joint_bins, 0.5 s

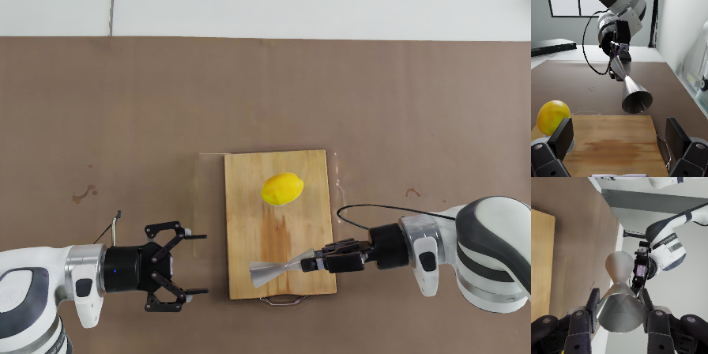R joints 15 1 -5 -137 82 98 125, 406 -74 195, -19 96 -19, -15 16 97, 42. L joints 4 -11 -17 -150 -94 103 138, 404 102 201, 5 -98 -18, -100 -5 0, 88. Camera 462 12 856, 14 -2 -99, 0 -100 2

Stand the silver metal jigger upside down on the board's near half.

135 122 142 147 70 157 144 6 138 99 122 144 203 147 65 255
